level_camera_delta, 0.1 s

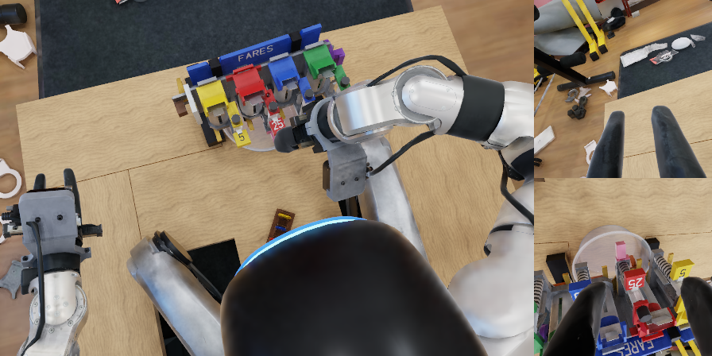R 43 550 188, -35 92 15, -90 -29 -33, 52. L -276 517 114, -28 26 92, 90 39 16, 20. Camera 942, 0 97 22, 100 0 0

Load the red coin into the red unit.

R487527480479509501501 L500500500500500500501
